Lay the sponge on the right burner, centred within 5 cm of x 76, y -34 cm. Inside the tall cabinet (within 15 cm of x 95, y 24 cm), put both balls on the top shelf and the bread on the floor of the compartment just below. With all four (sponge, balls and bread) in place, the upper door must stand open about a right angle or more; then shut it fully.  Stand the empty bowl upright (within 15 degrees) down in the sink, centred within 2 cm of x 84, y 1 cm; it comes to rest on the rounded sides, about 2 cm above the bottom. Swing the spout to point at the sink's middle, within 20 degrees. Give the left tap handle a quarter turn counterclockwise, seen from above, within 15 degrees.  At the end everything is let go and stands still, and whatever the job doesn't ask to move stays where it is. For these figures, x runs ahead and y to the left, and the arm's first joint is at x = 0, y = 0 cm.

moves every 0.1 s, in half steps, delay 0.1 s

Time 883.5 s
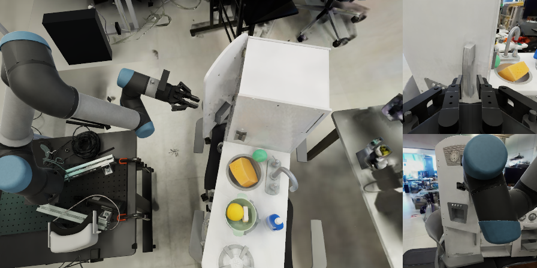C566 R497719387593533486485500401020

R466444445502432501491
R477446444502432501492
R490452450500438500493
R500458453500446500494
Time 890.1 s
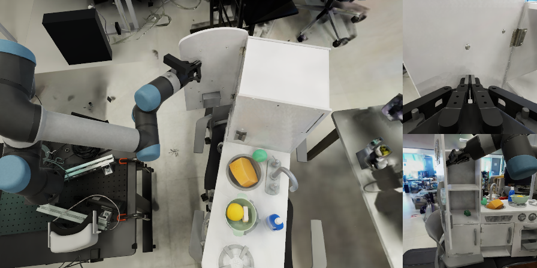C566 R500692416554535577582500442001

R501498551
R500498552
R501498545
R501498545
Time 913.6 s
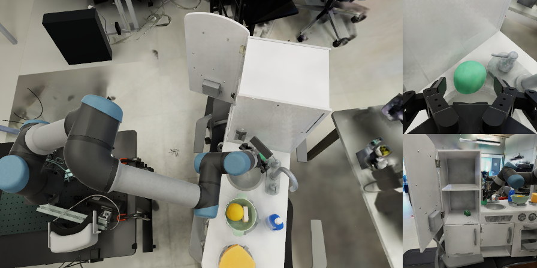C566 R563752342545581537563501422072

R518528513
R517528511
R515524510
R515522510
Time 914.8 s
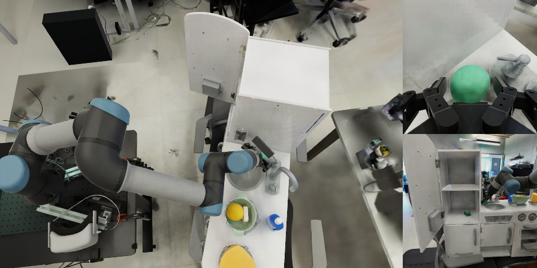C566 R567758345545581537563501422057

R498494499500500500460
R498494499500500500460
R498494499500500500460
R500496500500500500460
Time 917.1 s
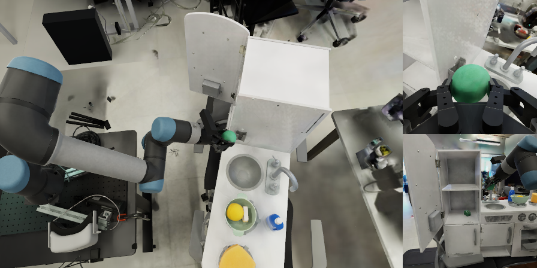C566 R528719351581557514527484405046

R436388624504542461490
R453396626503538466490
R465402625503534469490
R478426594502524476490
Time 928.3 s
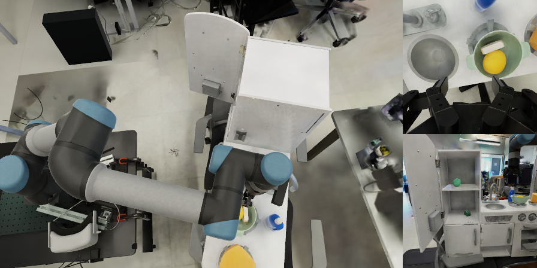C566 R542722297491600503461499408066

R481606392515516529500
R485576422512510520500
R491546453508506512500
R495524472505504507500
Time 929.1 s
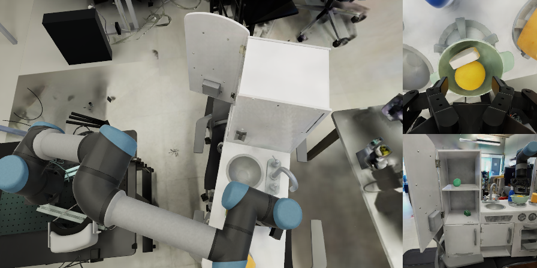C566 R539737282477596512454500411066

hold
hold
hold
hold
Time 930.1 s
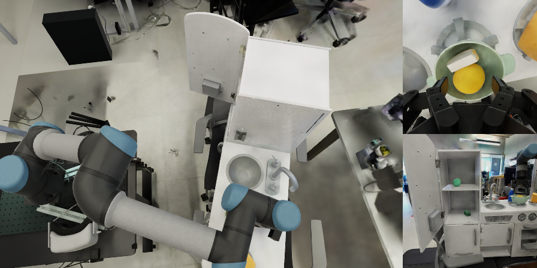C566 R539740282476596512454500411066

R487532510
R487534510498504499500
R488528508
R489528509
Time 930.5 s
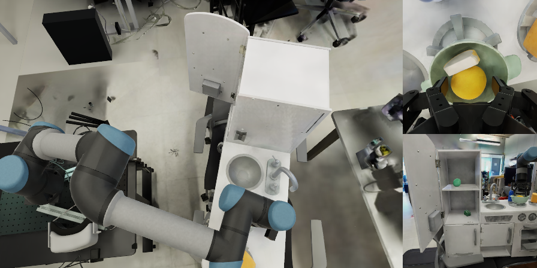C566 R537745282476596513453500412066

R489526509
R492522509
R494520508
R495510506
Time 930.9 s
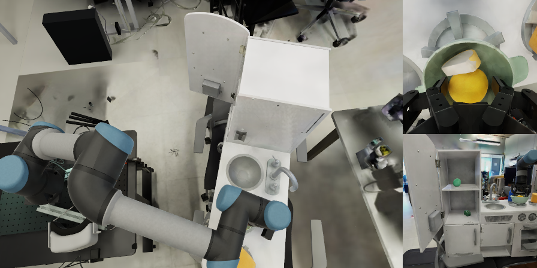C566 R536749283477596512452500412066

R498502506
R499494504
R500490503
R500490503500500500460
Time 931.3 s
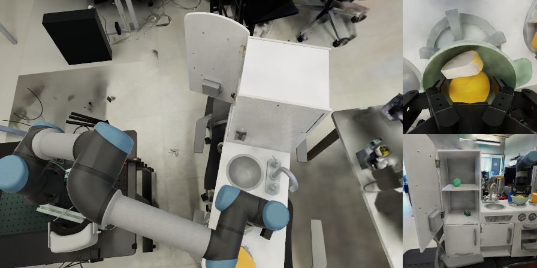C566 R536751283477597512452500412066

R500490503500500500460
R500490503500500500460
R500492503
R500494503500500500460
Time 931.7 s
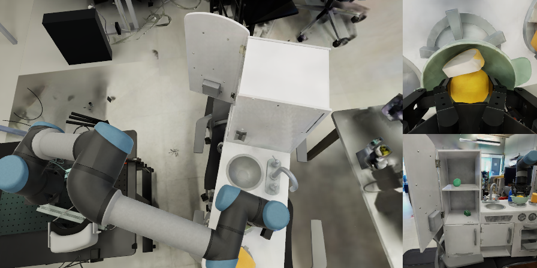C566 R536750283477596512452500412050

R500494503500500497460
R500500500500500500460
R500500500500500500460
hold
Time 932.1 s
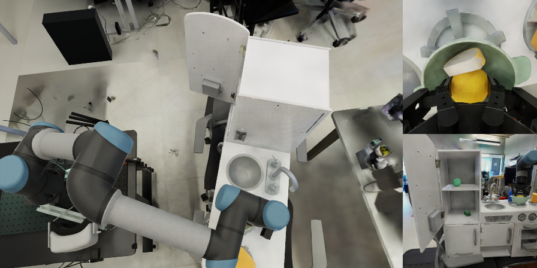C566 R536750283477596513452500412048

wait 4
R500468500
R500434500
R493396523496498492490
R487366546493496484490
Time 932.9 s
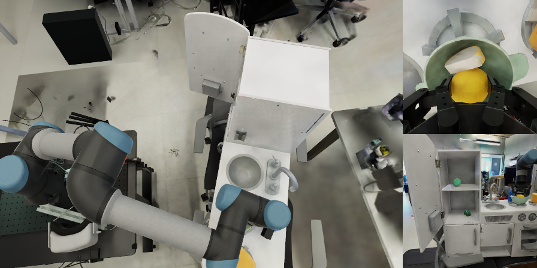C566 R536746284476596513452500412048

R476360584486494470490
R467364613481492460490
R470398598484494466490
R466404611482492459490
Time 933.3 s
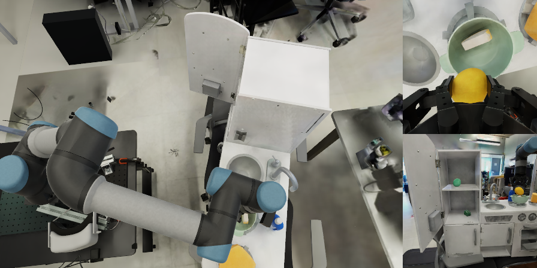C566 R534732292486599508454500411044

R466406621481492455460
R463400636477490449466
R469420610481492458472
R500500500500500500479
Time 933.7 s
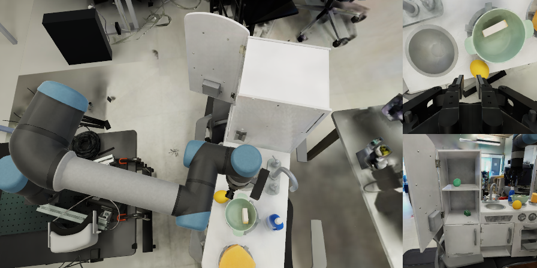C566 R530721306503600500457501410014

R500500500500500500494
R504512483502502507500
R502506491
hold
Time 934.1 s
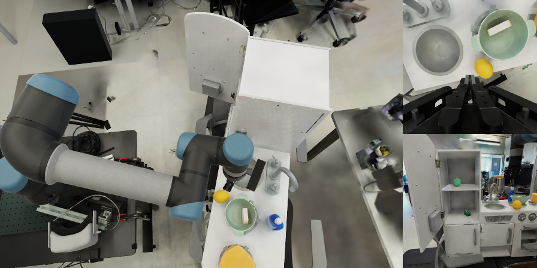C566 R530719308506600498458501409001

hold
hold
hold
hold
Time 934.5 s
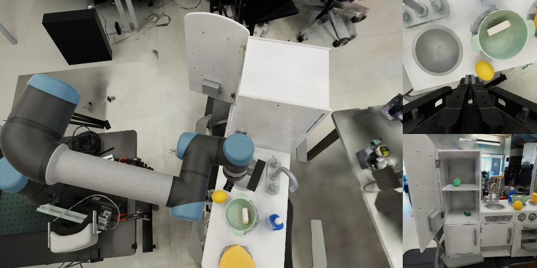C566 R530719308506600498457501410001

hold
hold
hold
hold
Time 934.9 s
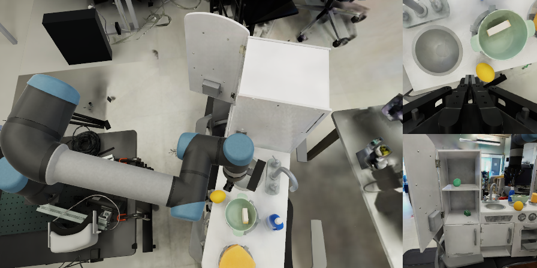C566 R530719308506600498457501410001

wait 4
R493510496501492496524
R487520494501486493524
R482528490499478489524
R481526489499476486524
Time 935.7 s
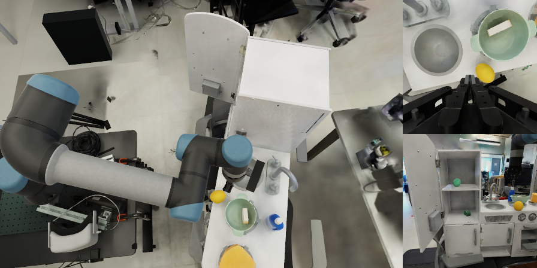C566 R529721307507600498460501409008

R478526489497474485535
R478528489499472483524
R478528489499472483524
R478526489499474483524
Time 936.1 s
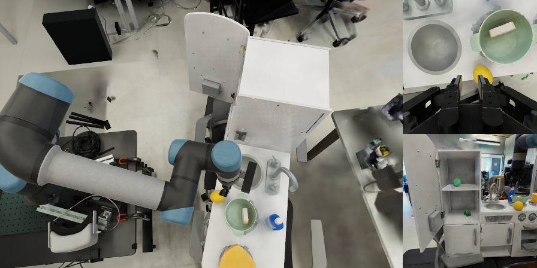C566 R527725306513599499469503405032

R478526489499474483535
R478526489499472483525
R476528488499472483525
R479526487497472485525
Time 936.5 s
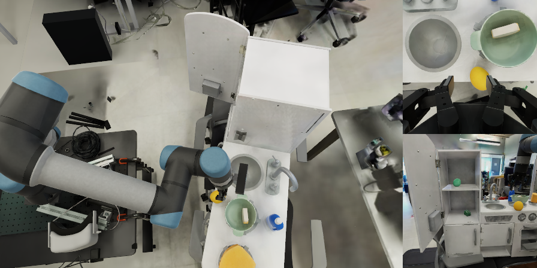C566 R524730305519598500480504402057

R479526487497472485510
R479526487499472483500
R478526489499472483500
R478526489499474483500
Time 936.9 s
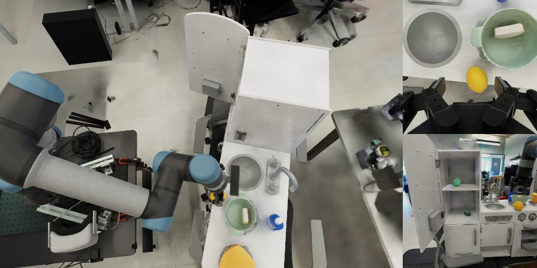C566 R522734303525597502492504400074

R479524490497474485500
R482522490499476486500
R484518491498478487500
R484516491498480487500
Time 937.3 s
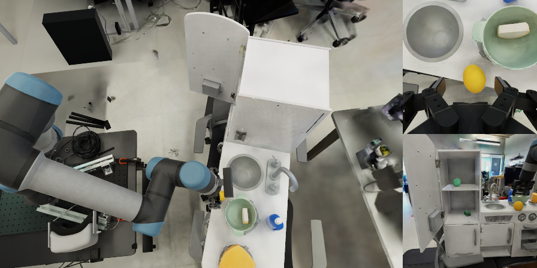C566 R519739302530595505503504400074

R485514493499482489500
R487512494499484489500
R490508494499486492500
R491506495499488492500
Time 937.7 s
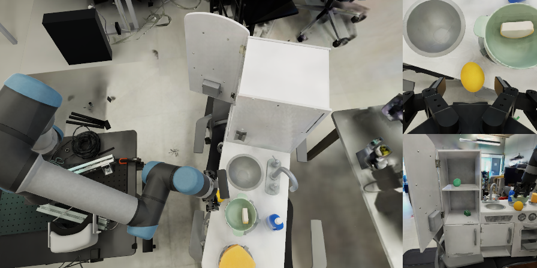C566 R517742301534594507511503401074

R493504496499488492500
R493504496498490493500
R493502496498490493500
R493502496500492494500
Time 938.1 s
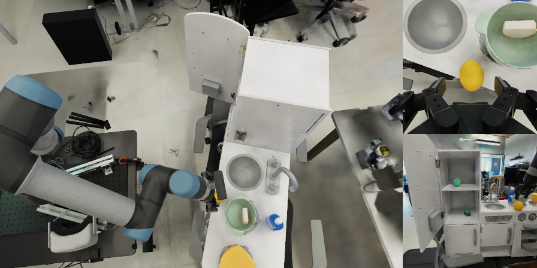C566 R516743300536593508515503401074

R495502496500492494500
R495500496500492494500
R497500497500492494500
R497500497500494494500
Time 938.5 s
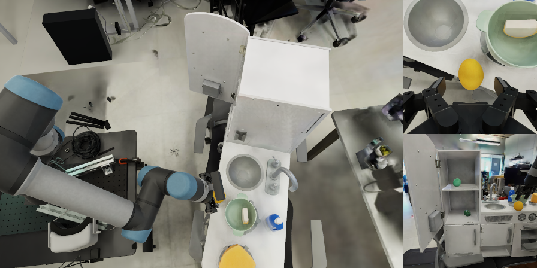C566 R516744300538592509518502402074

R496500499498494496500
R496500499498494496500
R496500499500494497500
R496502499500494497500
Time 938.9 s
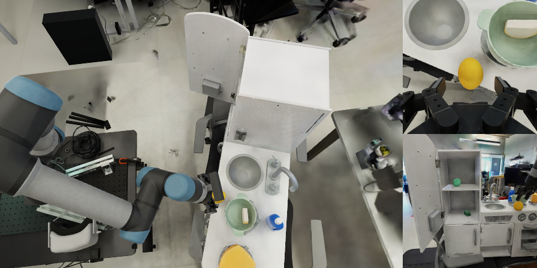C566 R515745300539592510521501402074

R497502497500494497500
R497502497500494497500
R497502497500494497500
R496502499500494497500
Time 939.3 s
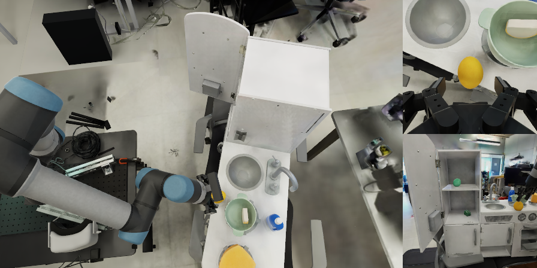C566 R515745299540591511523501403074

R496504499
hold
hold
hold
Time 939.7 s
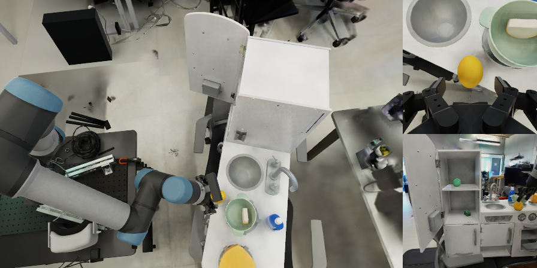C566 R514746299540591511525501403074

hold
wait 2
R506510502501500496495
R510520503502500491495
R515530505502500488495
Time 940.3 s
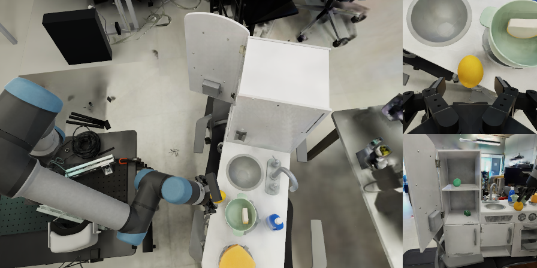C566 R514746299541591511525501403074

R517534504503500487490
R517540504503500487500
R519542506505500485500
R519544506505498485500
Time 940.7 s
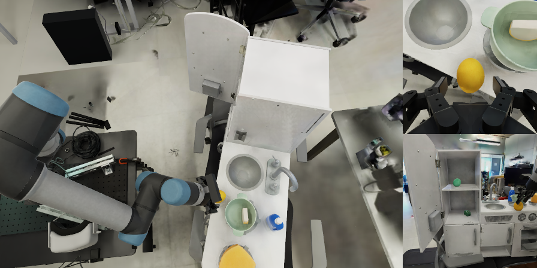C566 R516750300545588513526500403067

R519542506505498485505
R519540506503500490505
R519538506502500494505
R517532504501500496505
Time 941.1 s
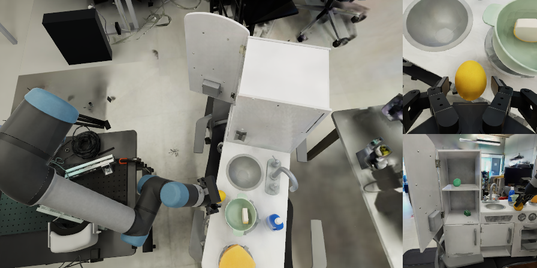C566 R518755300550585514527501404066

R515528505
R513516503
R509508502
R506500502
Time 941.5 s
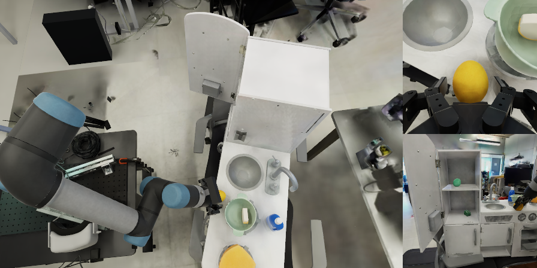C566 R520759301551585515527501404069

R502494501
R502492501500500500460
R502494501500500500460
R502494501500500500460
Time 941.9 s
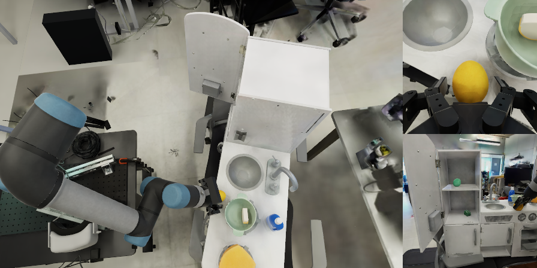C566 R520759301551585515527501404069

R502494501
R502492501500500500460
R502492501500500500460
R502492501500500500462
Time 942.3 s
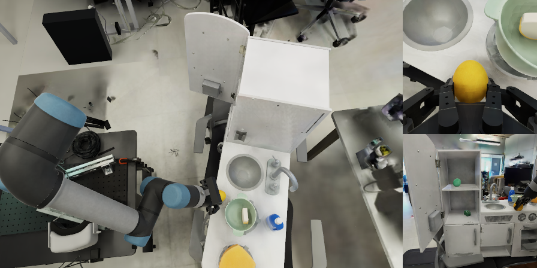C566 R520759301551585515527501404038

R503494500500500500462
R504494501500500500462
R503496500
hold
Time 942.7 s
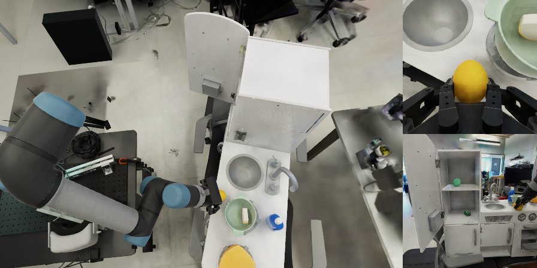C566 R520758301551585515527501404038

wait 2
R500470500
R500438500
R499404517500504494490
R497378534499506492490
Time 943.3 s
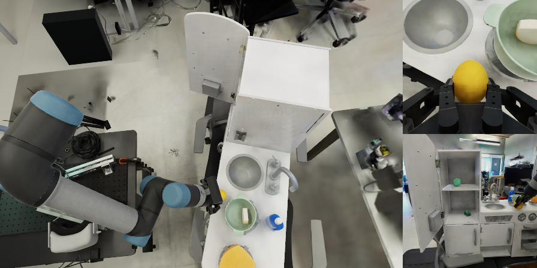C566 R520754301551585515527501404038

R493374570500510484490
R490380602501512480490
R487388626502514476490
R487394641502516473490
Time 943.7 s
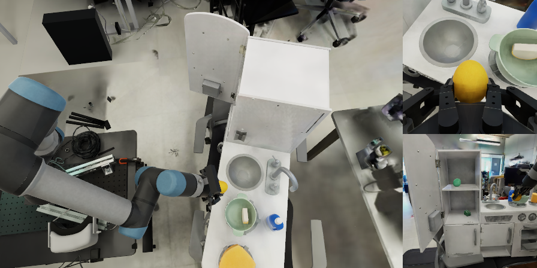C566 R520740308556582513523499403038

R488396650502516473490
R488398653501516472490
R493398654501516472490
R493398654501516472490
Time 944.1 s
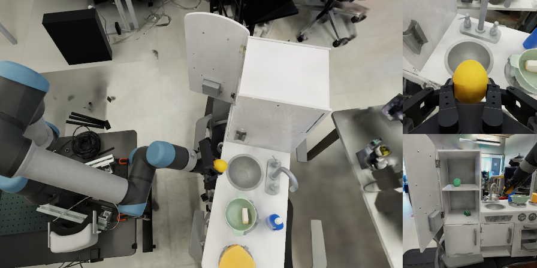C566 R519727325566575509517497401038

R495398654503516471490
R497398655503518471490
R500422618504514477490
R502422618502514476490
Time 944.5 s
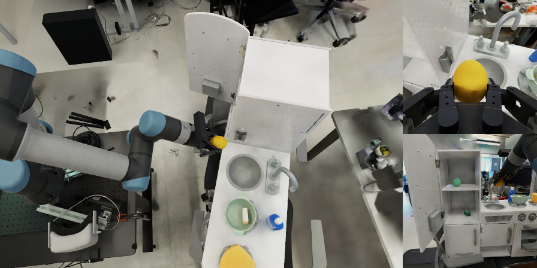C566 R519713346576565504508496400038

R505418620502514476490
R509410631502514473490
R511404641502516470490
R514408641502516470490
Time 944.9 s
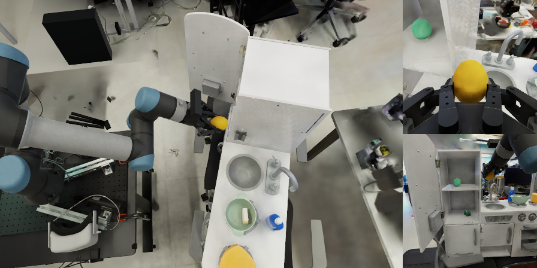C566 R520704358581558500503496400038

R515412636502516470490
R513438603501512477490
R507462569502508486490
R504482538501506493490
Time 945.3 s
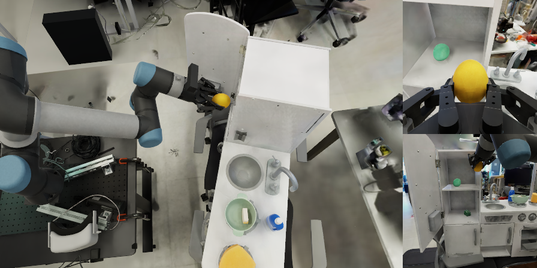C566 R521692375588547495496497400038

R502496520
R502504510
R502508504
R502510501
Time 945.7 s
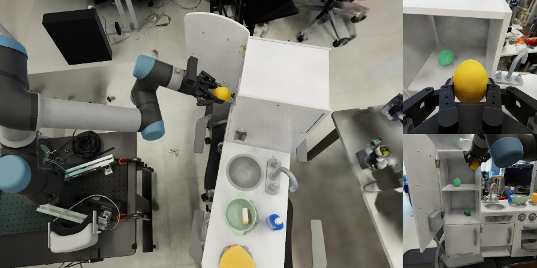C566 R522691377589546494494498400038

R501508498
R501506498
hold
hold
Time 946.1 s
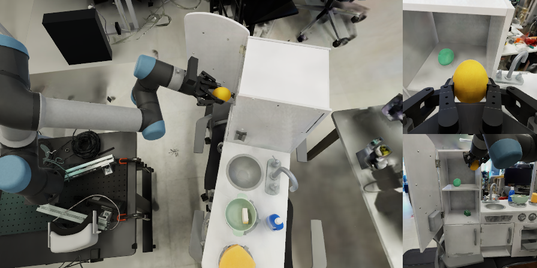C566 R522692378589546494494498400038

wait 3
R517506504
R563526519500498497490
R619556539501496496490
R672592554502494494490
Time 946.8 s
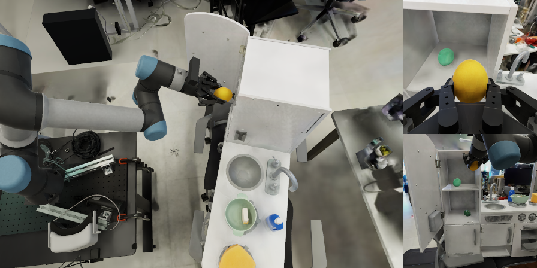C566 R526694379589546494495498400038

R699622562504494493490
R695634561504494493490
R660620550504496493490
R608588534504496495490
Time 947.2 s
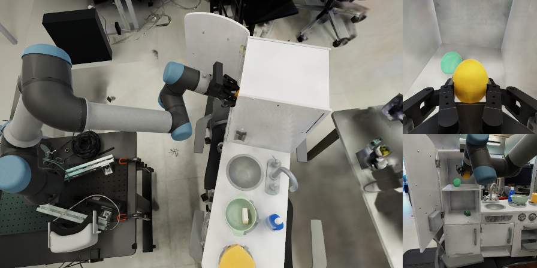C566 R546706385590544497497499400038

R564556520
R532530512
R516514506
R507506504
